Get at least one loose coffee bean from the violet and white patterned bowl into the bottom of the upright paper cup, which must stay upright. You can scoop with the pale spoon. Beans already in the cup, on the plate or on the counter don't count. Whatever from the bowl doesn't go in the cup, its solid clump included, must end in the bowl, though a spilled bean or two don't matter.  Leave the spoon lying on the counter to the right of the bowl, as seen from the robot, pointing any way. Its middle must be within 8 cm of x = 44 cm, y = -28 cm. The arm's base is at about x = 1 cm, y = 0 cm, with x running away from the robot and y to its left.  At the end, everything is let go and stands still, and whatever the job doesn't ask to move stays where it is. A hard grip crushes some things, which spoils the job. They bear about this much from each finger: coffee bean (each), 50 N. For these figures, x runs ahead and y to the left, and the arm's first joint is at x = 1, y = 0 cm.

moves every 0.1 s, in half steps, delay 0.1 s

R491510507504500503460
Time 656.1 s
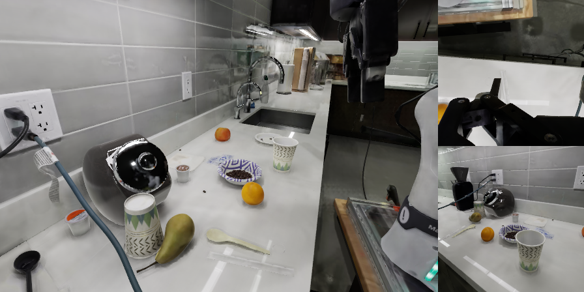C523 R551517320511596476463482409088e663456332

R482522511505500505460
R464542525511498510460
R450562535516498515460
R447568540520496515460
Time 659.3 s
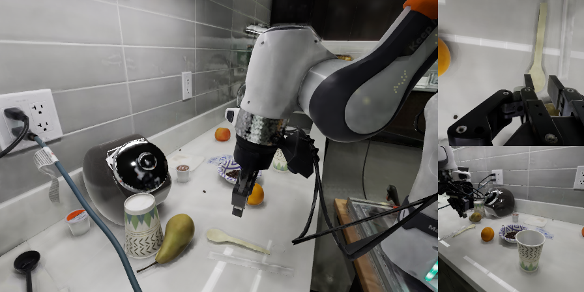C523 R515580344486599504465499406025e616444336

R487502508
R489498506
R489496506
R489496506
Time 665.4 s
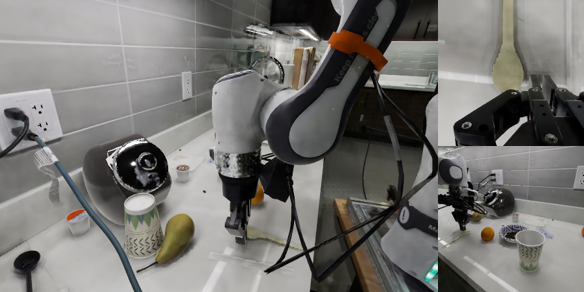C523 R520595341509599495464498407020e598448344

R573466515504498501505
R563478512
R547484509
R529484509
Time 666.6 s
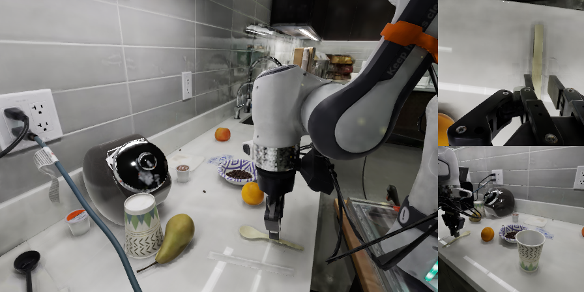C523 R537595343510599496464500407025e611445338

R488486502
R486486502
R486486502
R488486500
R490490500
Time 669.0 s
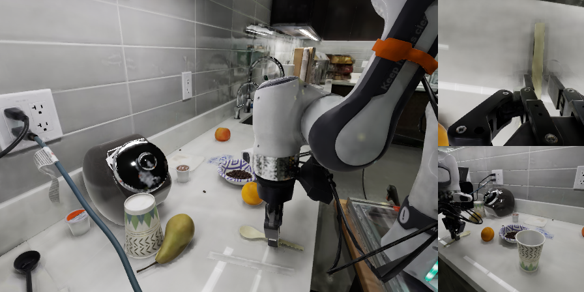C523 R536600342509600496466499406023e606446341

R497510508504502501477
R497508506502502500487
R500508502500502500488
R500508500498500500488
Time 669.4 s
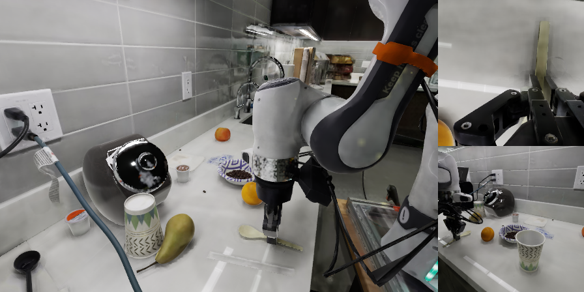C523 R536600343508600497465500406012e605446341

R502506498498500500488
R502506498
R502506498
R502506498
R502506498
R503506496
R503506496
R503506496
R503506496
R503506496
R503506496
R503506496
R503506496
R503506496
R503506496
R503506496
R503506496
R503506496
R503490496
R503472496
R504432499
R504394503
R503372533500506500490
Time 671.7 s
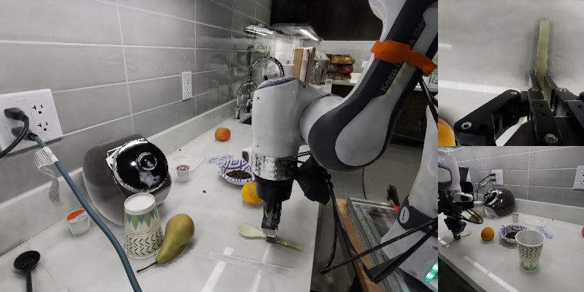C523 R535597344509600496464500407012e609445340

R505364561502514502490
R509394584502522502490
R514428593500524502490
R514458591498524502490
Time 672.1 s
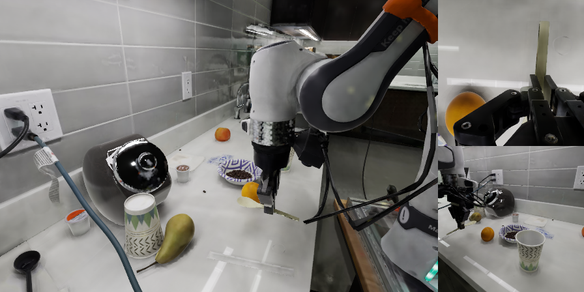C523 R535583355507600497454501411012e619444337

R514474567496516499490
R510480566498516498490
R506480570498518498490
R504482582498520498490
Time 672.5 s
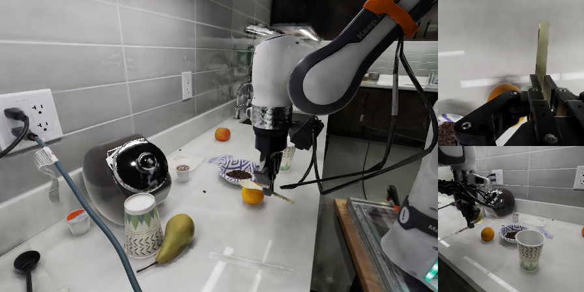C523 R536582367506600496444500417012e620444337

R502484567498518498490
R502486569498518498490
R499486571498520498490
R500484581498524498490
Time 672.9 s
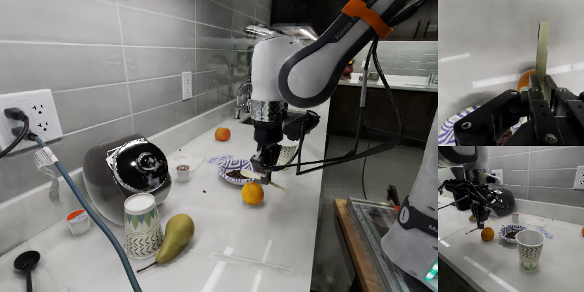C523 R537582379505600495435500424012e618444341

R498484566498520498490
R497484570498520498490
R497486572499522496490
R495484582499524496490
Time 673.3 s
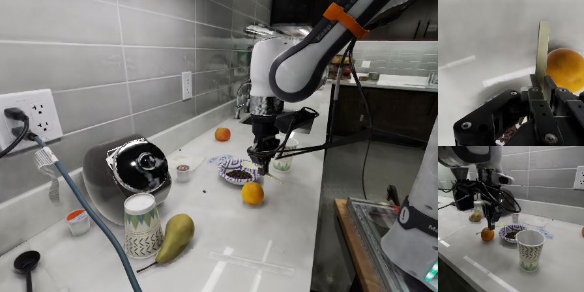C523 R538582391505600495427500432012e614445345

R496484566499520496490
R498484568498520498490
R497484572498522498490
R497484583498524498490
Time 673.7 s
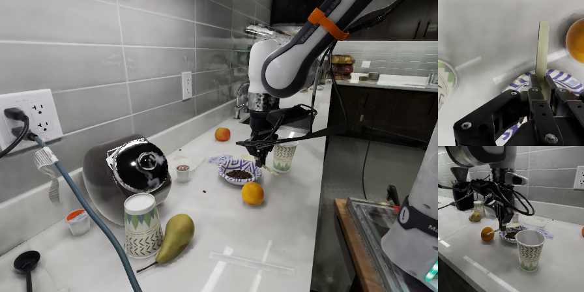C523 R538582403504600495420500440012e611445350

R496484566499520496490
R496486568497520495490
R493488572497522495490
R493488582496524497490
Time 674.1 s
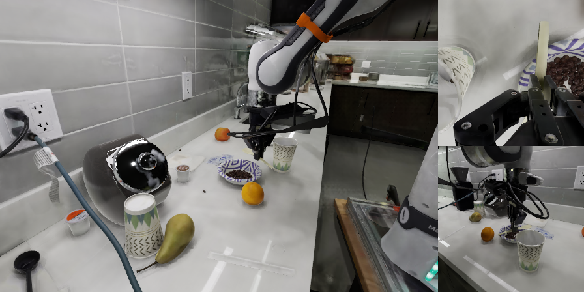C523 R538582415503600494413500450012e608447356

R494486566496518497490
R494492568496512497490
R492498568496508497490
R490500567
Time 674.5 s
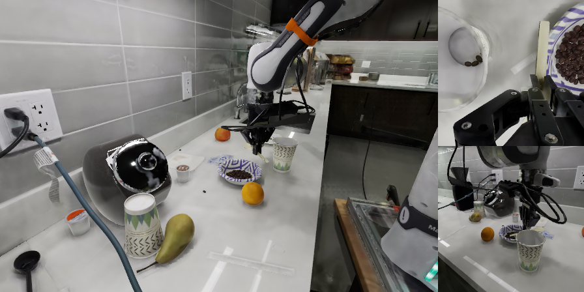C523 R539584428503600494409500458012e604449362

R491508573
R492514578
R491516569496496497490
R489524559496494497490
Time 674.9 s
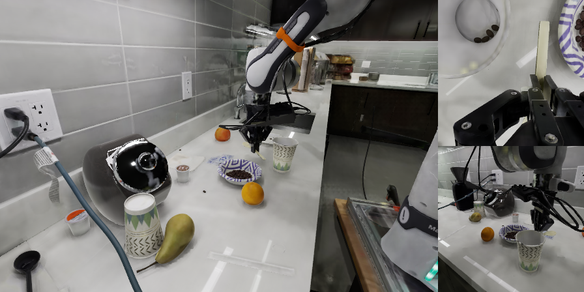C523 R540588439503600494408501461012e599453369

R487528545496494499490
R484520528498494500490
R483518516498494502490
R481514507500494502490
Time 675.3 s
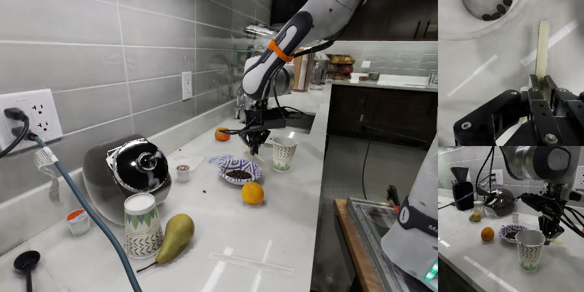C523 R541595445505600493408502461012e595457375

R482510501500494502490
R482506499500494502490
R482502497500494502490
R482500497499494504490
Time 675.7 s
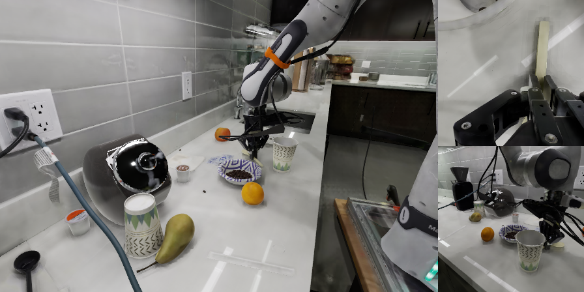C523 R540599446505600492408502461012e593459378

R482498497499494504490
R482498497
R484504498
R484504498
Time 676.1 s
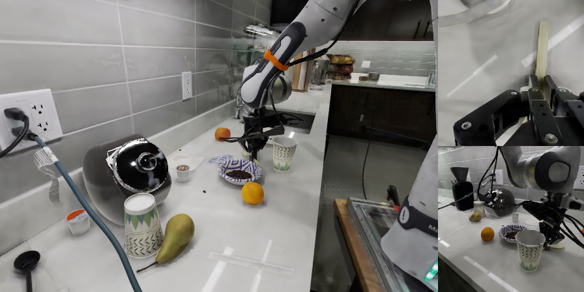C523 R540600446505600493408502460012e593459378

R484504496
R484504496500496502514
R484504496500496502514
R484504496500496502514
R483504493500496502507
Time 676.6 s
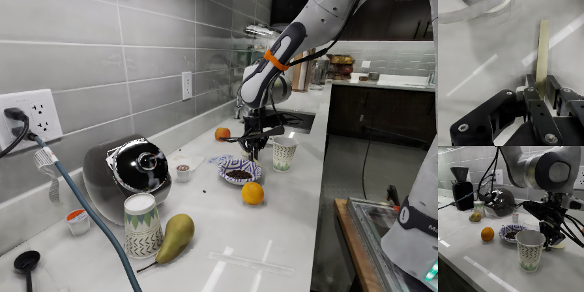C523 R540600447505600493408502460026e593459378

R483502491
R483502491
R485502492
R485502492
R485502492
R485502492
R485502492
R485502490
R485502490
R485502490
R485502490
R485502490
R485502490
R485502490
R485502490
R485502490
R485502490
R485502490
R485502490
R485502490
R485488490
R485474490
R484436487
R484398485
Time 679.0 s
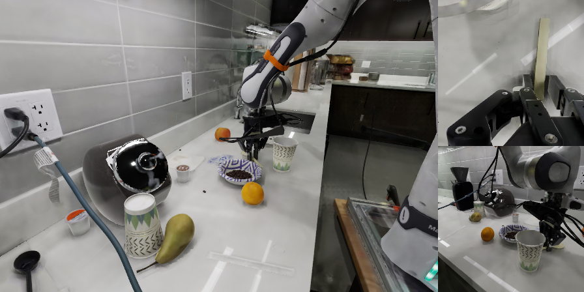C523 R539600447505600494409501459026e593459378

R474380460490494497507
R466372432485488494507
R455396408479484491505
R449426395477480488500
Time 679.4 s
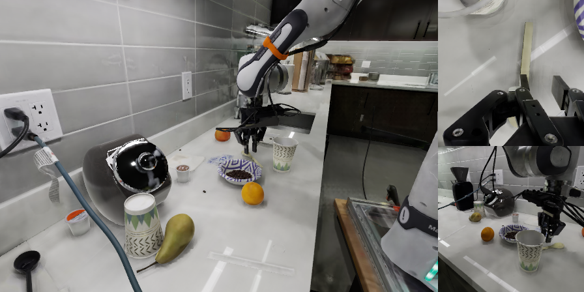C523 R535588442508599489411502455034e594457374

R449450395477480488500
R451466397477480488500
R450472401477482488500
R451476408477482488500
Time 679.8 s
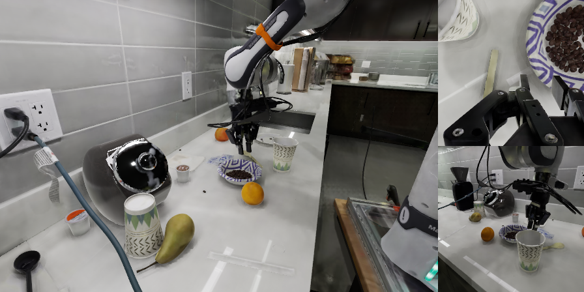C523 R528586427516597481416503446033e592456372

R463476436483488491500
R468478445483490491500
R473478451485490494500
R473478451485490494500
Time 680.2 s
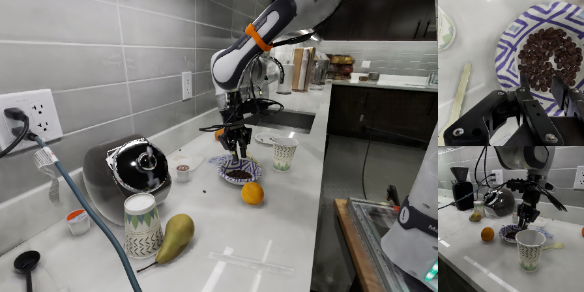C523 R523587419521594475420502440033e588458372

R473478453487490494500
R474476456487492494500
R479472464488494496500
R484472469490496497500
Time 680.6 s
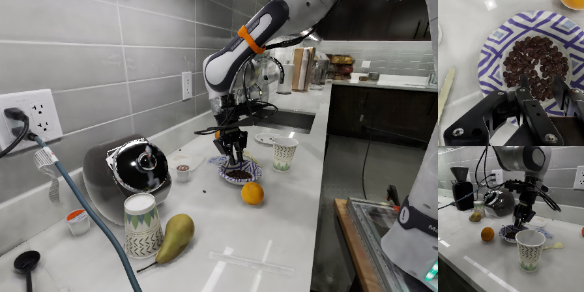C523 R520588414525593472422502437033e585460373

R486470472492496497500
R486470472492496497500
R486470470492494497500
R485470467492494497500
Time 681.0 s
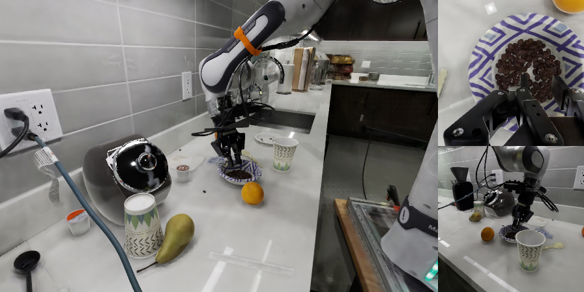C523 R519589412527592470423502436033e583461373

R488470474492496499500
R491468478494498499500
R495468483
R496466485
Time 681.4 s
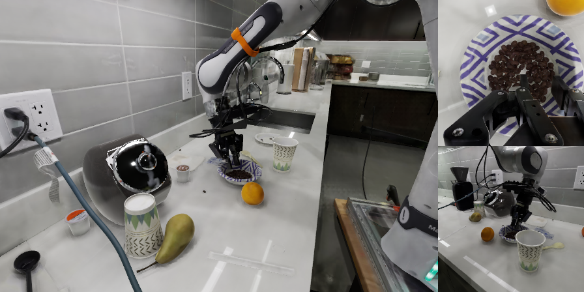C523 R518589410527591470424501435033e582462373

R498466486
R498466486
R498468488
R500474490
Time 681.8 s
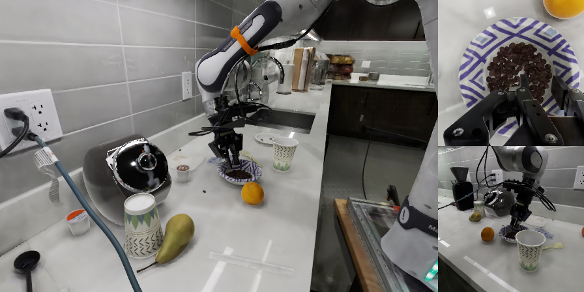C523 R517587409528591468424500435033e583462373

R503482494
R505490497
R506498499
R506504499
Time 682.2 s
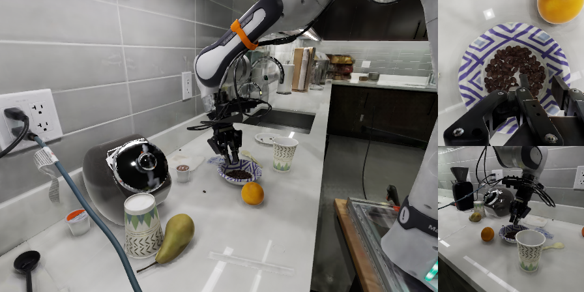C523 R517584409528591468425500434033e583461372

R506506499
R506506499
R504504501
hold
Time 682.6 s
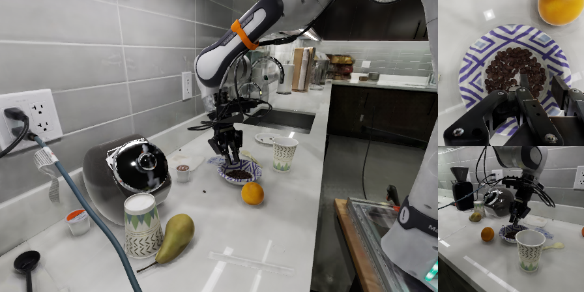C523 R518585408528590468425500434033e583461372

hold
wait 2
R503516496
R507530491
R510546485
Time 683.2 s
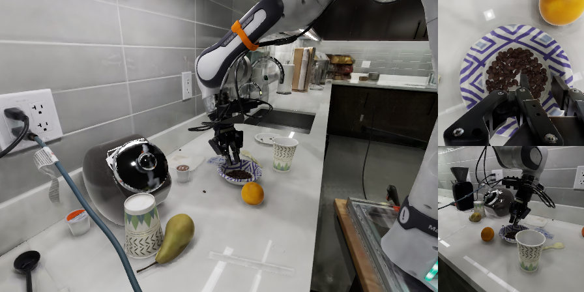C523 R518586408528591468424500434033e583461372

R510552485
R508548487
R503544494
R498540498
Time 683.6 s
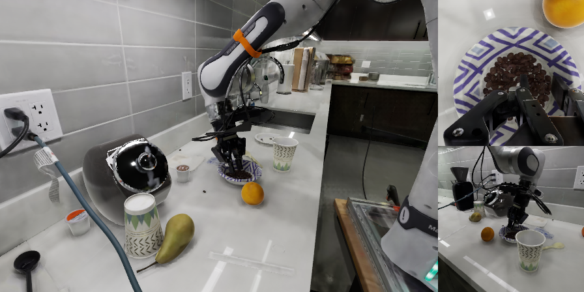C523 R520592406528591468425500434033e583461372

R494534501
R491530503
R491528503
R491526503
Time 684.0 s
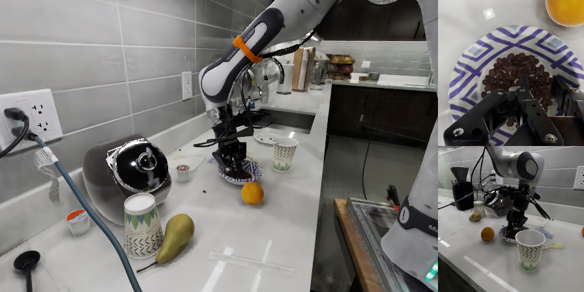C523 R521595406528591468424500434033e582462373

R491528503
R491528503
R493528503
R493524503
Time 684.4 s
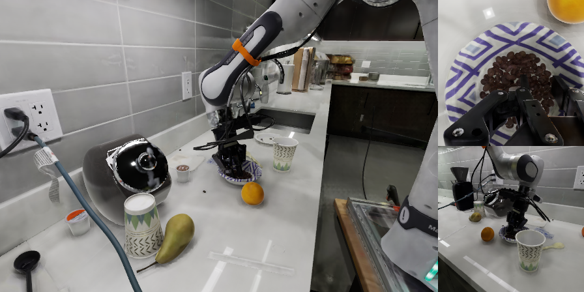C523 R521597406528591468424500435033e581463374

R493518503
R491514503
R492514501
R492514501498500500467
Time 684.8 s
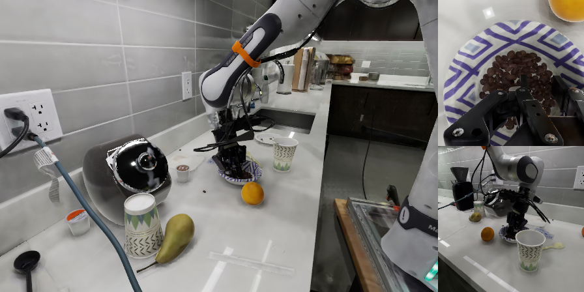C523 R521598406528591468424500435033e581463374

R492514501498500500467
R493514503498500500470
R495514503500500498477
R495514503500500498478
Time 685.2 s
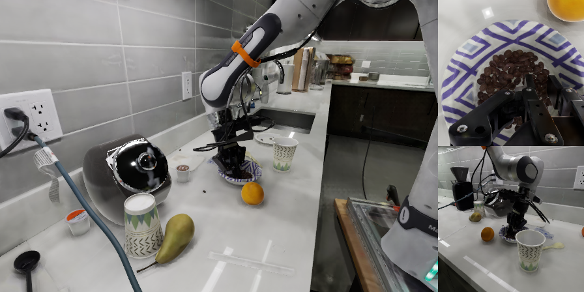C523 R520598406527591468424500435022e581463374

R495514503500500498478
R495514503
R495514503
R495514503
R495514503
R495514503
R495514503
R495514503
R495514503
R495514503
R495514503
R495514503
R495514503
R495514503
R495514503
R495514503
R495514503
R495514503
R495506503
R497498504
R498480502
R500464500
R500456500
R502448498
R504452499
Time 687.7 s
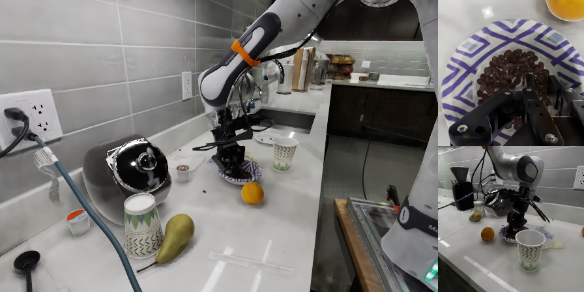C523 R519596406527591468425500434022e581463373

R507458497
R507466497
R507470497
R509472497
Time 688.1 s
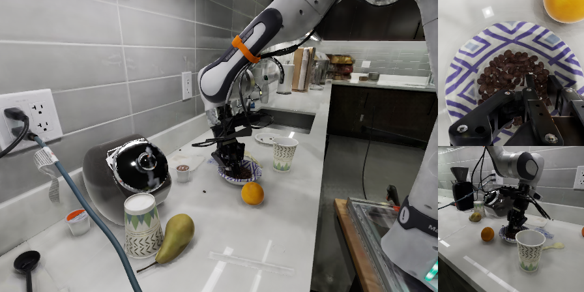C523 R519594406527591468425499434022e582462373

R509472497
R507474497
R502482498
R502490498
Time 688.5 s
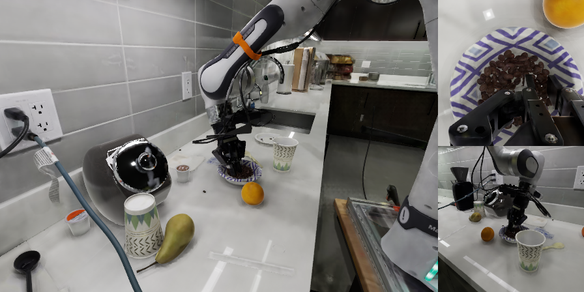C523 R520591406528591468425500434022e583461372

hold
R502504498
R502506498
R502506500
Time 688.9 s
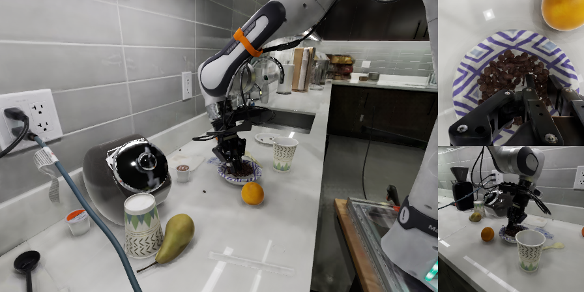C523 R520590406528591468425500434022e583461372

R502506500
R500506500
R500506500
R500506500
R500504500
R498504502
R498504502
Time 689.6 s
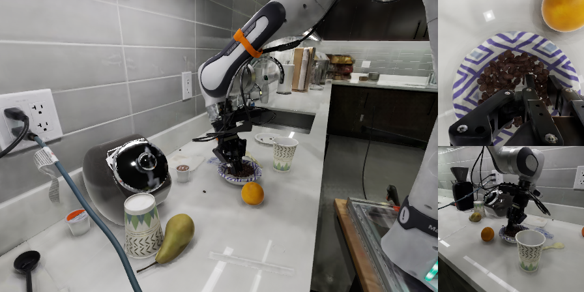C523 R520591405528590468424500435022e583460371

R498502502
R497502504
R497502504
R497500504
R495490503
R495480503
R494458501
R492436497
R484426473
R477424450
R469442424
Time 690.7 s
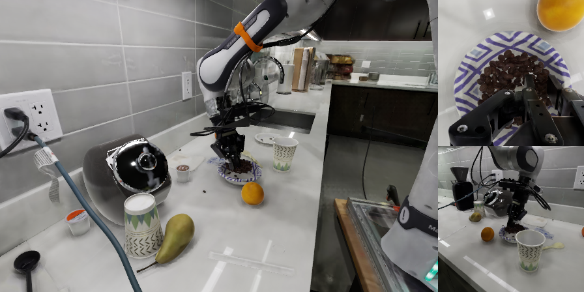C523 R518585404528591469425501434022e584459369

R462462405
R469478412
R473486411
R475488411
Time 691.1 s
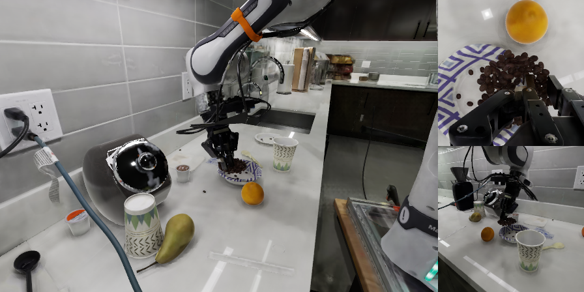C523 R511581392528591470425501434022e584458365

R480488422
R476488417
R473490415
R477492424
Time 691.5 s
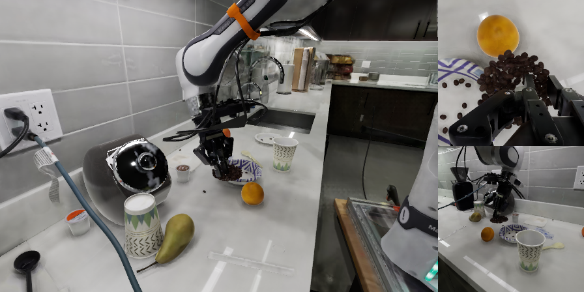C523 R507581381529591469425502434022e583458363

R480510434
R482526443
R488546460
R492558472
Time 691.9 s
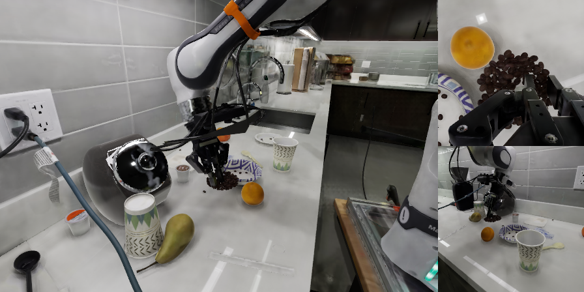C523 R504583373529591470425502434022e581458361

R496550483
R498546490
R497538491
R497532493
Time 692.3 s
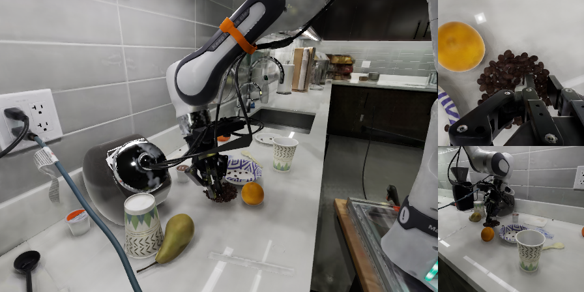C523 R503591372529591470425502434022e578461362

R499526494
R499522494
R499518494
R499516494
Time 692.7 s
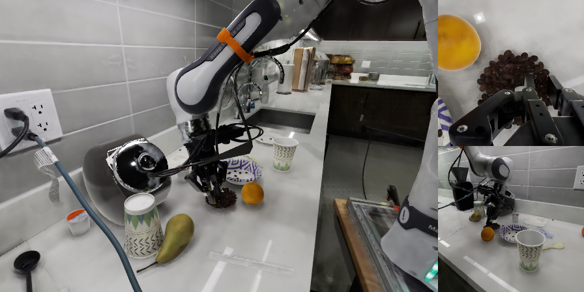C523 R503595372529591469425502434022e576462363

R499516494
R501518494
R501512494
R501508494
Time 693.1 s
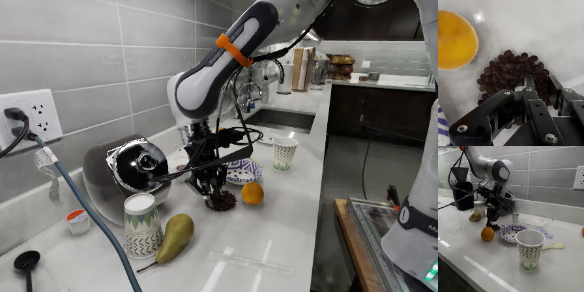C523 R503598371529591469424502435022e575463364

R501502496498500502514
R501502496498500502506
R501502496498500502506
R501502494
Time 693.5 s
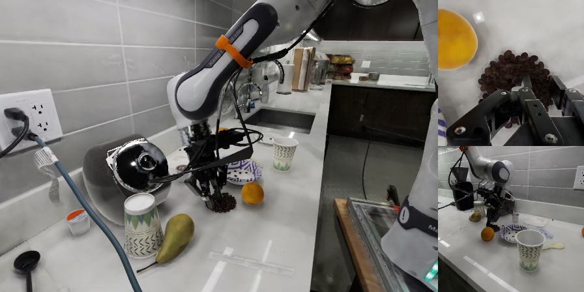C523 R503598372529591469424502435028e575463364

R501502494
R501500494
R501500496
hold
hold
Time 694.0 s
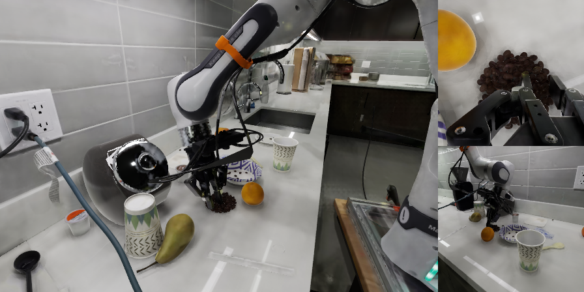C523 R503598371528591469424501435028e575463364

hold
hold
hold
hold
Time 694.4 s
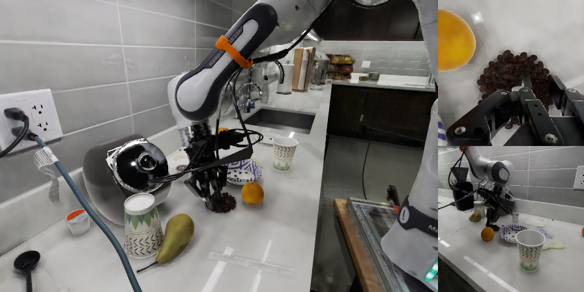C523 R503598371528591468424500434028e575463364

hold
R500486502
R497472506
R495444507501496504500
R495418509505492507500
R509412534508486511500
R528416557514482514500
R542432569514480512500
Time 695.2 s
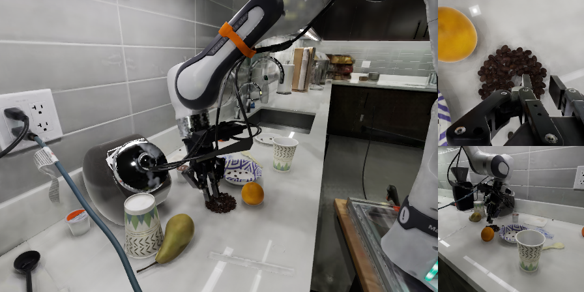C523 R501589373523593471428497431028e579459362

R554456585516480513491
R554474593518482513491
R556488598518482513493
R543490573515486508500
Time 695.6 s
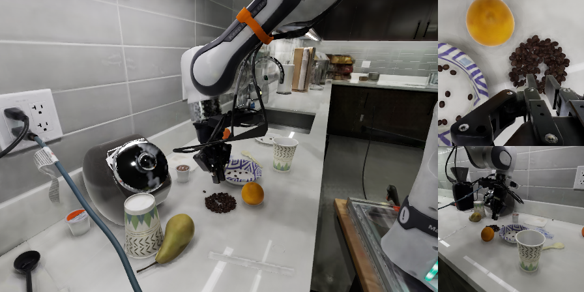C523 R507585385519596479434496425019e586455361

R541490573515484508500
R541490577515484510500
R543490588516482513500
R537488573513486510500
